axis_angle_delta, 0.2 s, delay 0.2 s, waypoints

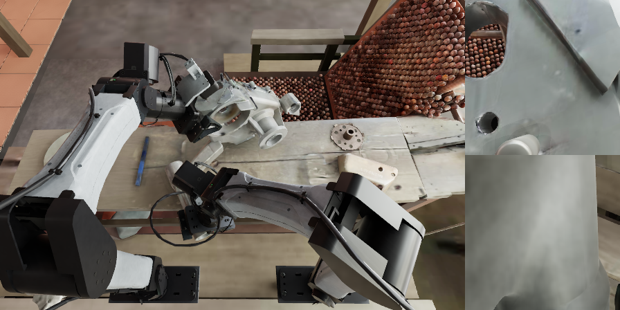R 122 93 31, -18 33 -93, 27 -89 -37, 79. L 368 73 196, 37 -64 -67, -87 -49 -2, 98. Camera -7 6 696, 46 1 -89, 0 -100 -1

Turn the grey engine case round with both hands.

right position: 0.1 0.0 0.2; rotation: -0.56 0.42 -0.72 1.3; gripper: 1.4
left position: 0.6 0.3 0.7; rotation: 0.26 -0.63 0.74 2.2; gripper: 2.9
